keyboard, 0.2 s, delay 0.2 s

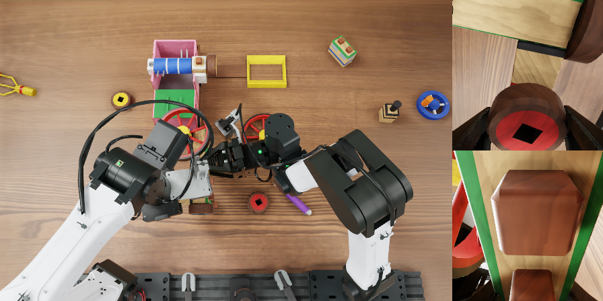R -57 781 225, -97 7 -21, 5 100 6, 31. L -122 752 158, 6 99 10, 24 8 -97, 51. Camera 905, -1 95 32, 100 1 0

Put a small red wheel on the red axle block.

R> a2 r11 q1 j1 x31 L> d1 f10 s2 k1 x41
